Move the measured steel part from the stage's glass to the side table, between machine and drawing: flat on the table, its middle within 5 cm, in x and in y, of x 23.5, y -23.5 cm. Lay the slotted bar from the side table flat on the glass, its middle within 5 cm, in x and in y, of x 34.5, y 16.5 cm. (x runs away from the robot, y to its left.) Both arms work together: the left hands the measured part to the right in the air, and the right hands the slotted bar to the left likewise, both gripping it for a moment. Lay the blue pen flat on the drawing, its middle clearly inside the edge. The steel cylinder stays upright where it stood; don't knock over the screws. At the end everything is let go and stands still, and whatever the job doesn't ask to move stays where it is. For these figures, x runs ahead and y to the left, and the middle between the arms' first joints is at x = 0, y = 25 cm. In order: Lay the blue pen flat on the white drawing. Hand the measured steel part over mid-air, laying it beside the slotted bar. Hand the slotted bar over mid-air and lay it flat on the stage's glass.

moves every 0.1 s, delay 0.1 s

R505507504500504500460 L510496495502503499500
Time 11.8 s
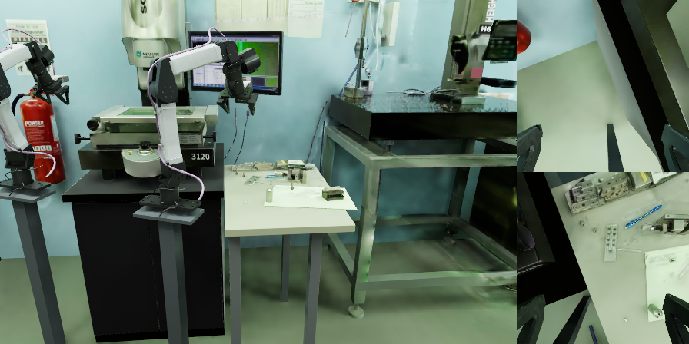C518 R483554583512588546596500474090 L284553639512588546597501474090

R510514508499507500460 L520492489503507497500
R515522514499512501460 L531488482505511496500
R519524517499515500479 L536484477506513494500
R521523517499516500488 L534485476506512493500
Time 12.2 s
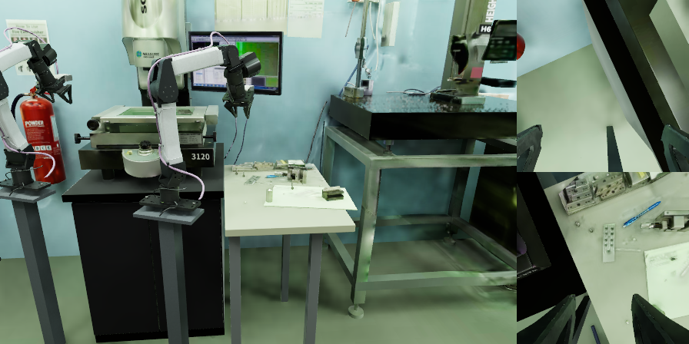C518 R485558585514589544595501468037 L290551636516587547594501466090

R524525518500518500500 L534486476505513493500
R525525519500520499500 L535488475505513493500
R523524518501519499500 L533489477504513493500
R524525519501520499500 L532488477505513492500
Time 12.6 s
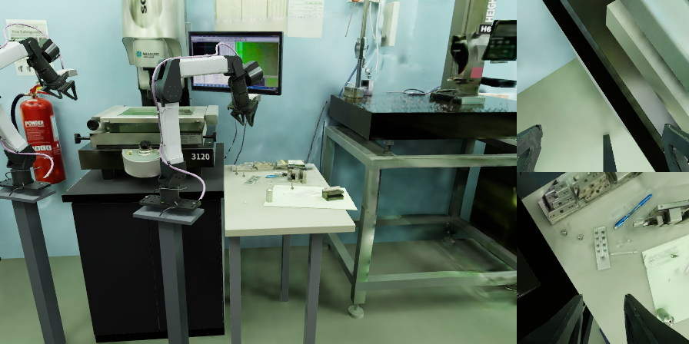C518 R490567590519590539589501454031 L302547629528582549587499451090

R525526520502522498500 L532486477505514492500
R523522518502519498500 L529488480505512493500
R522525519502520498500 L531486478505514493500
R523526519502521498500 L531485477505515492500
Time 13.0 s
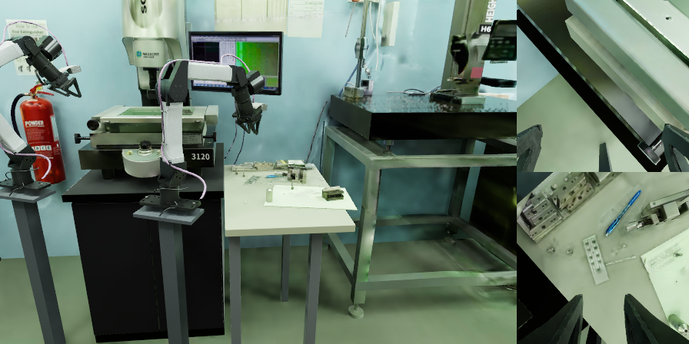C518 R494575595525590535581501441031 L310543623539578548580497440090

R519523516501518498500 L526487480504513493500
R520525517501519498500 L527485480505513492500
R521527518502520498500 L530483478506514492500
R519523515502518498500 L528484480506513493500
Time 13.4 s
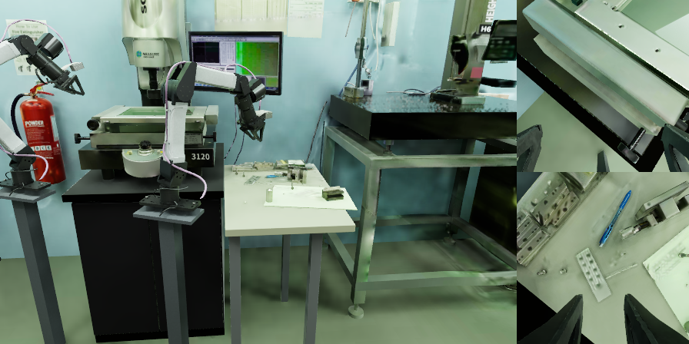C518 R500584601531590530569501428031 L320540615552574543568496427090

R518527516502519498500 L528482480506513492500
R519528516502520497500 L528480481507512492500
R518525515502518497500 L524480484506510492500
R518528515501519497500 L527478481507511491500
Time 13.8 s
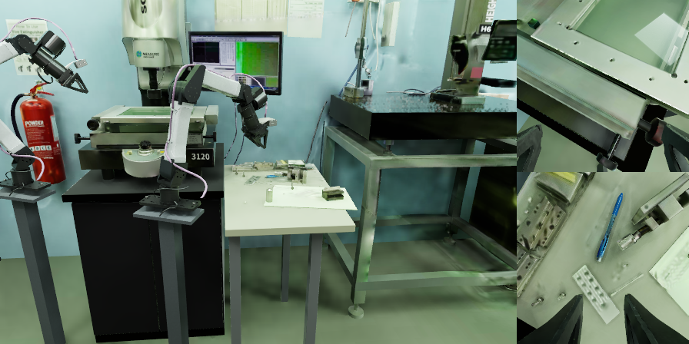C518 R504593606536590525556501417031 L330537607562569536553496416090

R518527513501519496500 L526477483507511491500
R517525513501518496500 L527476482507511491500
R514515510502514496500 L519479490505507492500
R514510509502512495500 L517481493504505493500
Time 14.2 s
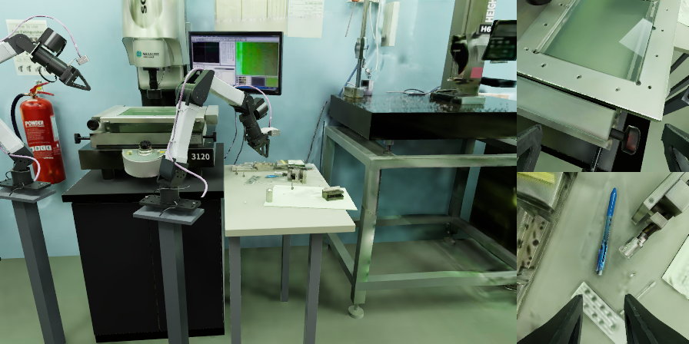C518 R507603609539590519544500410031 L338533600571564530541497409090

R514505509503511495500 L515484494504504493500
R513507509502510495500 L515484492504504494500
R511507509501508496500 L513485492503504494500
R510504508501507496500 L511486495503502495500
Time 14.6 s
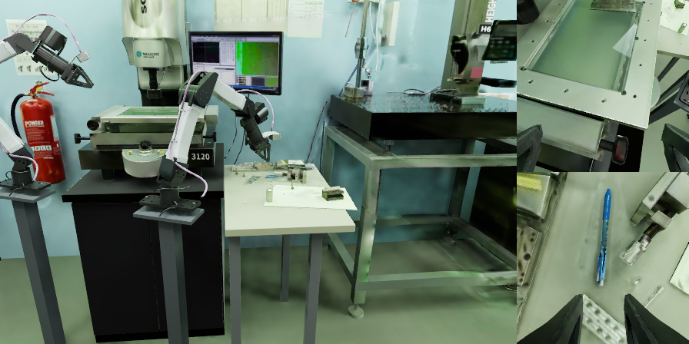C518 R509607611542589516536500407031 L342531597574561527535499406090

R510502507501507496500 L510487497503502495500
R510501507501506496500 L510486497503502495500
R510502507501506496500 L509486497502502494500
R509503507501506496500 L509486497502502494500
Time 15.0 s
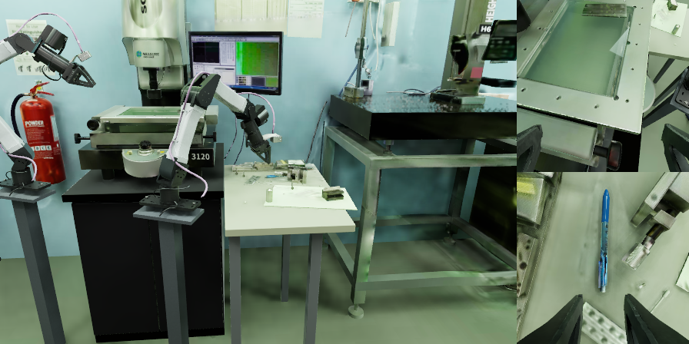C518 R510609612543589514531500405031 L344530595576560525532499405090

R508501505501505497500 L507488498502501495500
R507499505501503497500 L506489499502501496500
R507497504501503497500 L504490500502500496500
R507497504500502497500 L503490501501500496500
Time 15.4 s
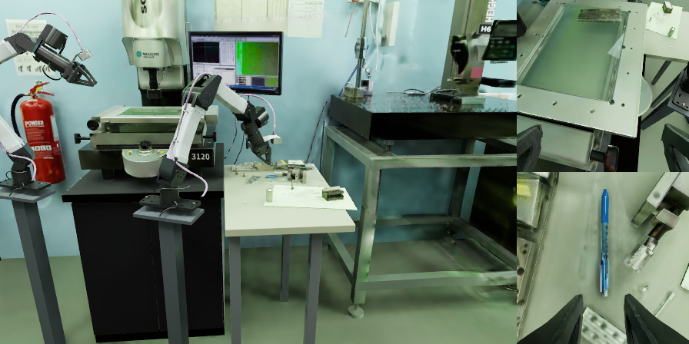C518 R510611613544589513529500404031 L346529594577559524530500405090

R506497503500502497500 L503490501501500496500
R506497503500502497500 L502491501501500496500
R504498502 L502492500501500497500
R503499502 L501494500
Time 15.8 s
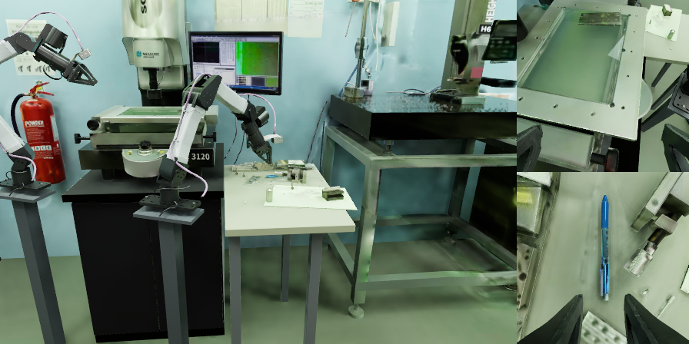C518 R512610613546588513528500404031 L346528594578557525530500405090

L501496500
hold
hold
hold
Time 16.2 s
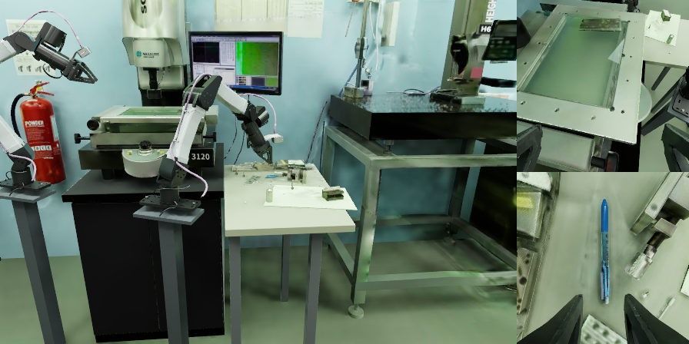C518 R512610614547588512527499404031 L346526594579555525530500405090

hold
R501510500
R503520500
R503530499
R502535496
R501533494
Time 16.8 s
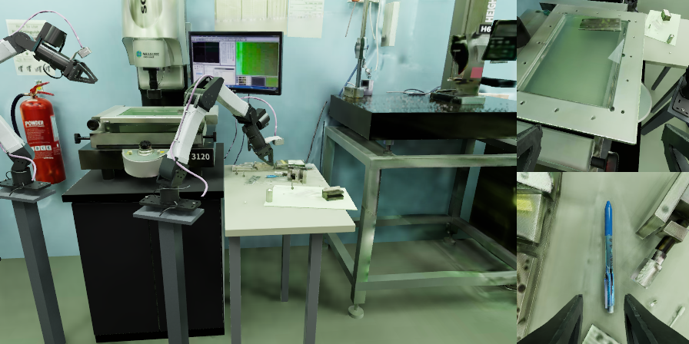C518 R513614615548587513527500404031 L347526594579556525530500405090

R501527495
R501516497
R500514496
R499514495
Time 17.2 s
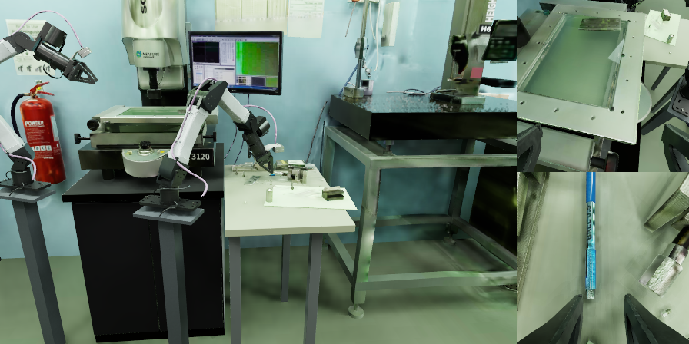C518 R513621615547587513527500404031 L347526594579556525530500405090

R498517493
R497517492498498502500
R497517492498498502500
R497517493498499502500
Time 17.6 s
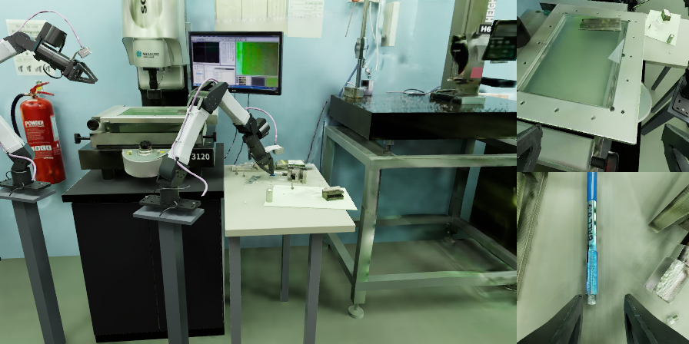C518 R514623616548586514527501404031 L347526594579556525530500405090

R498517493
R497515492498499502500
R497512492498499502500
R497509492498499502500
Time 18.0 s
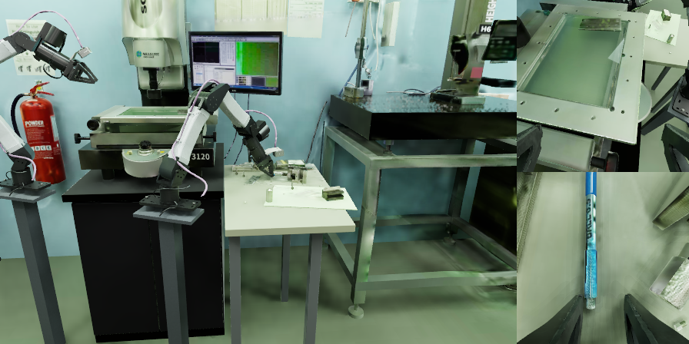C518 R514626616548586514527501404031 L347526594579556525530500405090

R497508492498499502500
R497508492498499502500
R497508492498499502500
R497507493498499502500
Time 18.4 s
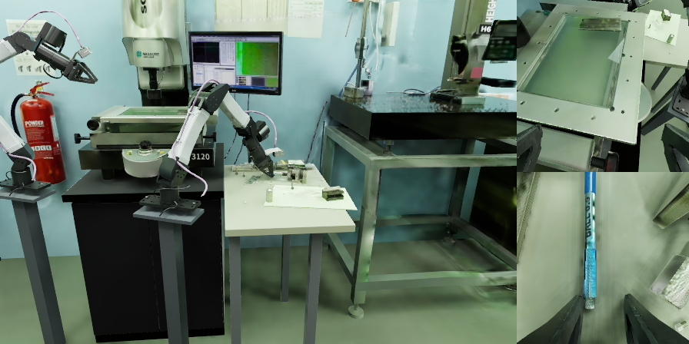C518 R514626615548587514527501404031 L347526594579556525530500405090

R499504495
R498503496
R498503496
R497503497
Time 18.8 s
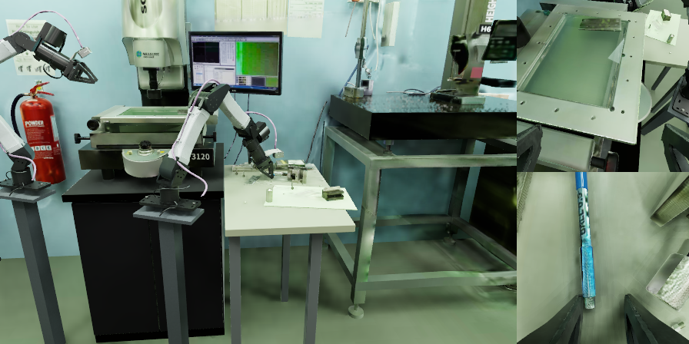C518 R514627615548587514527500404031 L347526594579556525530500405090

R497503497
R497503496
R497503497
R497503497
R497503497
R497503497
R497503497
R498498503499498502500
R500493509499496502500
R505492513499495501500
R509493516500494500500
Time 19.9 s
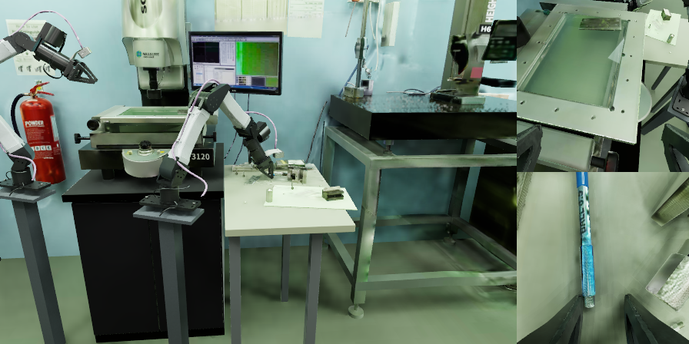C518 R514627615547587514528500404031 L346526594579556525530500405090

R512494517501495498500
R513494517502495498500
R512494515502497497500
R510497513502498497500
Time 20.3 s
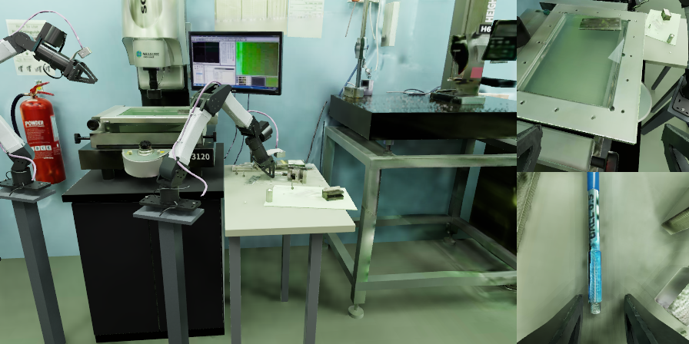C518 R514627616544589514533499406031 L346526594579556525530500405090

R509500511502499497500
R508503510502499497500
R508503510503499497500
R508503510503499497500
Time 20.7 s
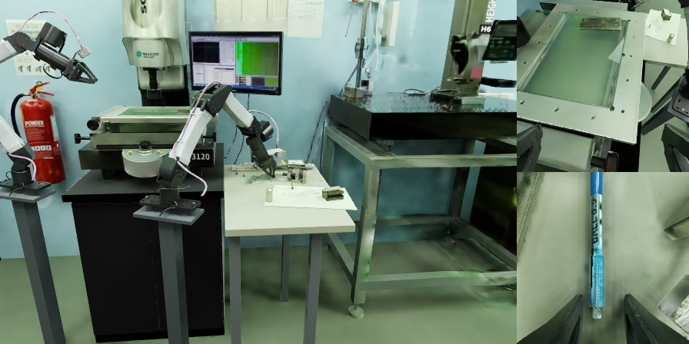C518 R515627617544589515534499406031 L346526594579556525530500405090

R507503509502500497500
R506503508
R506503508
R506503508
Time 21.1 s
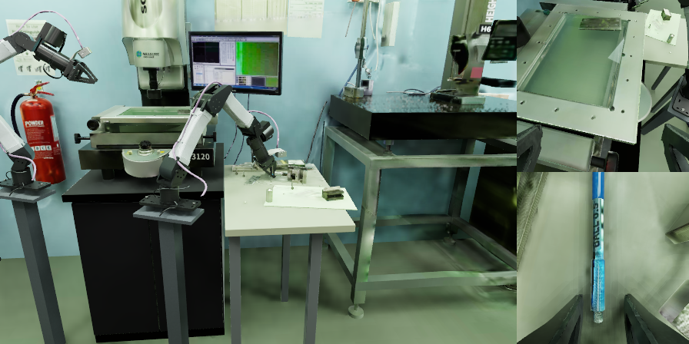C518 R516627617544588516535499406031 L346526594579556525530500405090

R505503507
R504503506
R500500500500500500500
hold
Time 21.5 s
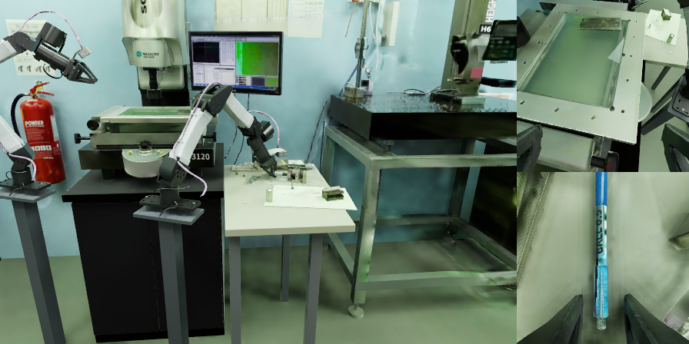C518 R517627618545588517535500406030 L346526594579556525530500405090

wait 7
R500500500500500500470
R500500500500500500470
R500500499499500500489
R500500498499500500491
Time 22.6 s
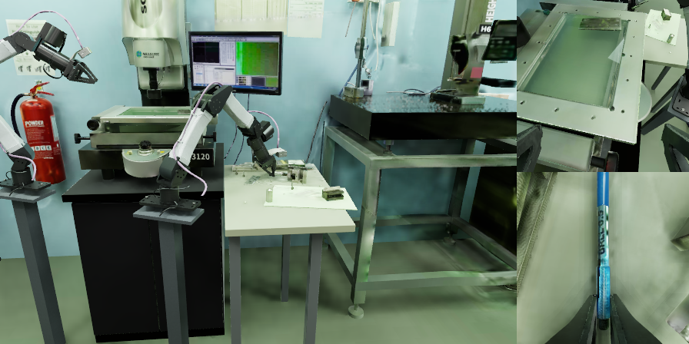C518 R517627618545588517535501406009 L346526594579556525530500405090

R500500499499500500491
R500500498499500500491
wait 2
R500488499
R500475499
R500453499
R502432501
R508418493503499497492
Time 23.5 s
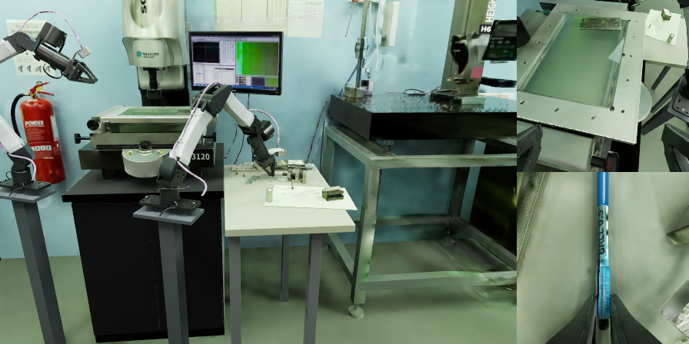C518 R515625617542590513535498406009 L346526594579556525530500405090

R510424495505499495492
R513422487506497494492
R515437479506495495492
R516447472506492495492
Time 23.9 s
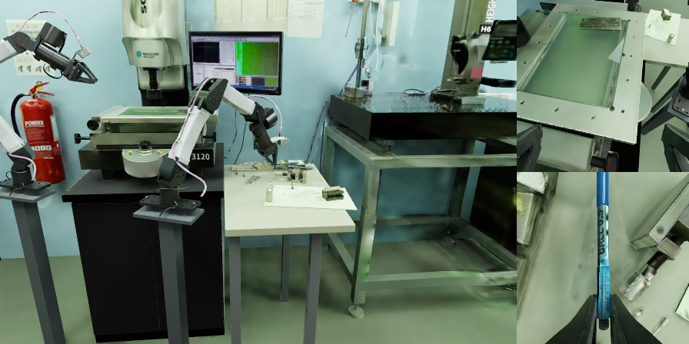C518 R518612612541591513536497407009 L346526594579556525530500405090

R518452467507491494492
R517462466506491494492
R518467470506490494492
R520470473506490493492
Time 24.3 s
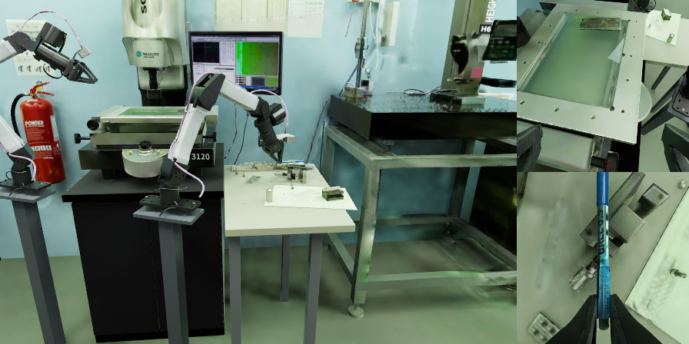C518 R522606600538591514539498408009 L346526594579556525530500405090

R517470486507491492492
R518470485507492491492
R520470483507492491492
R522472476507492491492
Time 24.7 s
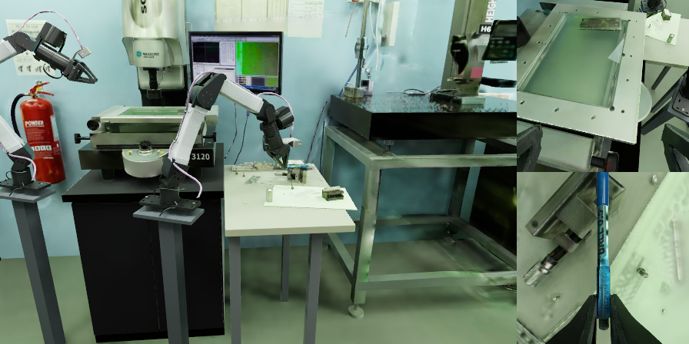C518 R526608587535592516544499410009 L346526594579556525530500405090

R520470482507494491492
R520472481506494490492
R520473481506492490491
R521475476506492490492
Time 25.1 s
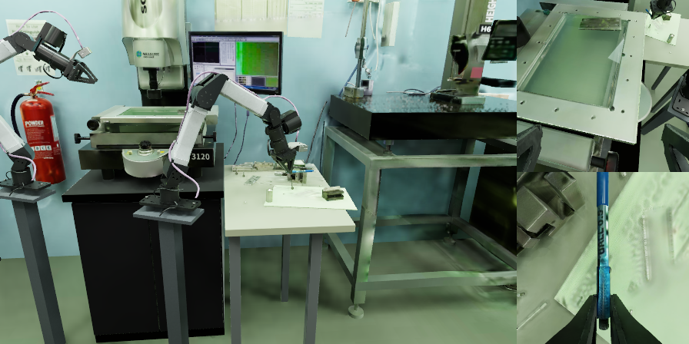C518 R530610577533593518547500412009 L346526594579556525530500405090

R519473482506493490492
R519476481506493490492
R518479481506492489492
R519483476506491490492
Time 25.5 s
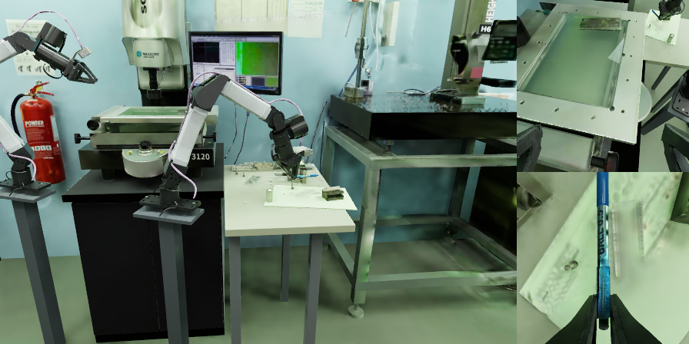C518 R534611566533592520550501413009 L346527594579556525530500405090

R517481483505493490492
R516491492505494489492
R512503503504494490492
R510510507504494491492
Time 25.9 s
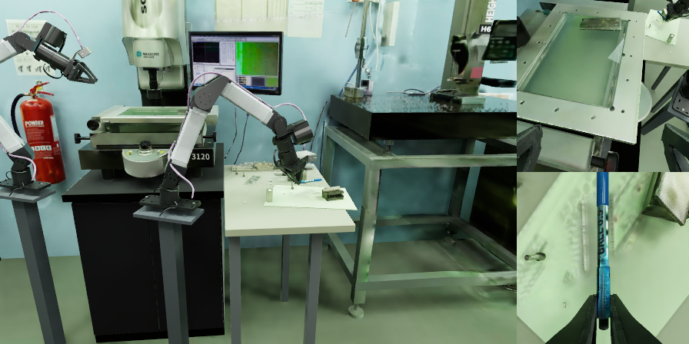C518 R536614557533591523553502415009 L346527594579556525530500405090

R514506506504495491492
R515503507504496491492
R516500507504498491492
R515498507504499491492
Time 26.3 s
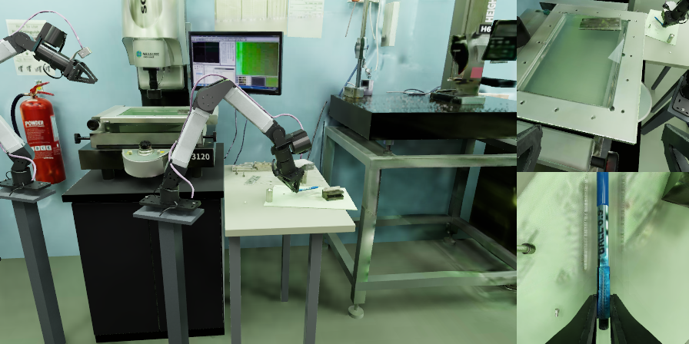C518 R535622558533591525556502417009 L346527594579556525530500405090

R514496507504499492492
R513495507504499492492
R513493507504499492492
R512495506503499493492
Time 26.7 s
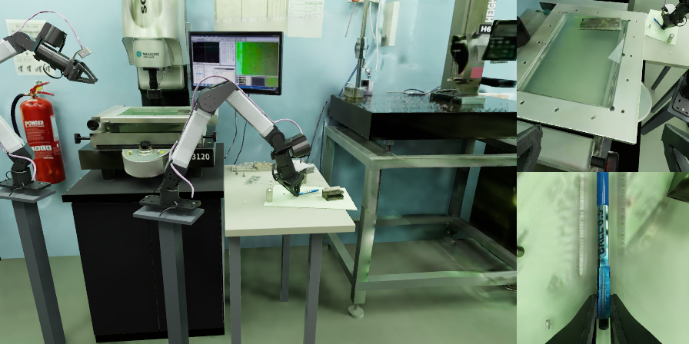C518 R536625558535590525556502417009 L346527594579556525530500405090

R511497506503499494492
R509497505503499495492
R507496505502499496492
R506494505502499496492
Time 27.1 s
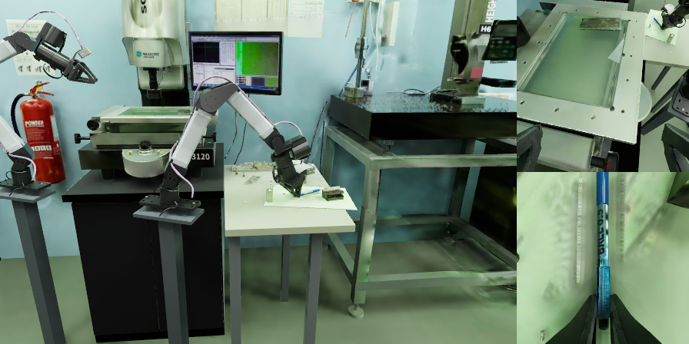C518 R537626558537589526556501417009 L346527594579556525530500405090

R506495504502499496492
R506494504502499496492
R506494504502499497492
R506495504502499497492
R505495504501499497492
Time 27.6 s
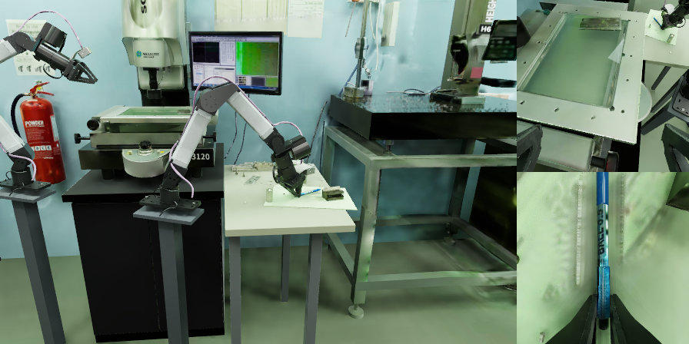C518 R537626558537589527556501417009 L346527594579556525530500405090

R504495503
R503495503
R502495502
R502496502
